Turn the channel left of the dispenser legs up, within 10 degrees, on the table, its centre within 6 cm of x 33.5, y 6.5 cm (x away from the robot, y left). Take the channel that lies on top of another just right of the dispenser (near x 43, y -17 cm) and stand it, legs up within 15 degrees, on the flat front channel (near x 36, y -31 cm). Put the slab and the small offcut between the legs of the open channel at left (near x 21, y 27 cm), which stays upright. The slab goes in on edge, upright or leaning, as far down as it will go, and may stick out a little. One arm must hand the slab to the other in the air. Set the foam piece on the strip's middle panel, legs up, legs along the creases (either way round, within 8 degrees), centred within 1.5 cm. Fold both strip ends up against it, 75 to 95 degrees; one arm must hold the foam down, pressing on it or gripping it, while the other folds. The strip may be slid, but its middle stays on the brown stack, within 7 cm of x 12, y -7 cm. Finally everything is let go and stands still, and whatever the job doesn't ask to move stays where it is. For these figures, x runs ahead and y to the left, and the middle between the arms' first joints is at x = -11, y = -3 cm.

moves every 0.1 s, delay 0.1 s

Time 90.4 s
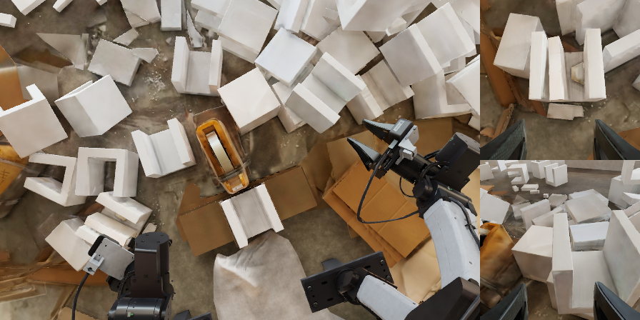C585 R562678280425527560564508576049 L438687213442579522548510587049

hold
hold
hold
hold
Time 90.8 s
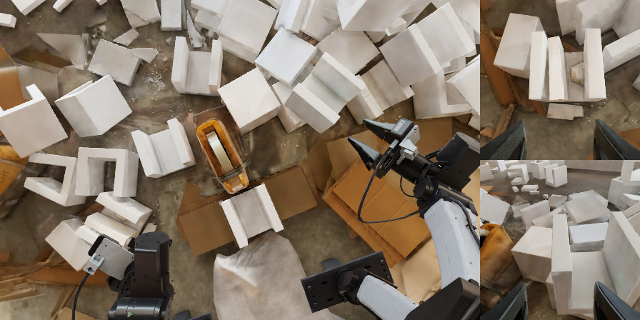C585 R563677281425527560564508576049 L438687213442579522548510587049

hold
hold
hold
hold
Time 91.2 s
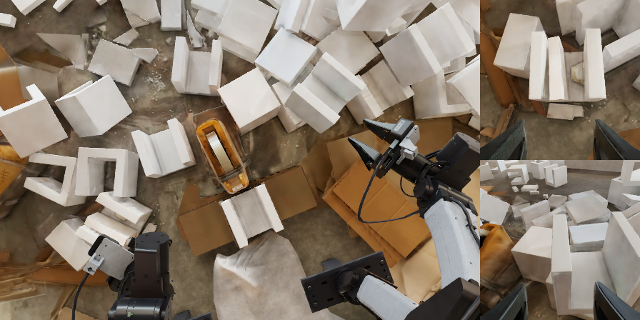C585 R563677281425527560564508576049 L438687213442579522548510587049

hold
hold
hold
hold
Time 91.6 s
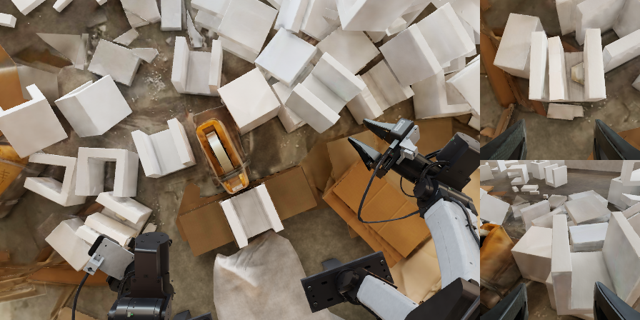C585 R563677281425527560564508576049 L438687213442579522548510587049

done
